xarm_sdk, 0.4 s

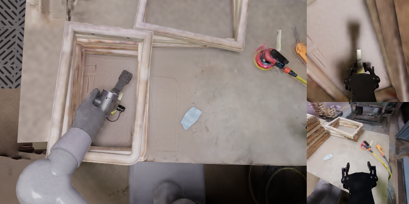R 359 -440 303, 76 29 -58, 36 -93 0, 71. L 463 284 13, 8 -5 -100, -44 -90 1, 27. Camera 340 198 1164, 12 -7 -99, -2 -100 7
right.set_servo_cartesian([358.9, -440.2, 303.3, 179.5, -54.2, 21.2])
right.set_gripper_position(850)
left.set_servo_cartesian([462.6, 284.4, 12.9, 179.4, -5.5, -26.1])
left.set_gripper_position(329)

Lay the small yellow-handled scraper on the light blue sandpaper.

left.set_servo_cartesian([461.8, 284.4, 22.6, 179.4, -5.3, -26.1])
left.set_gripper_position(0)
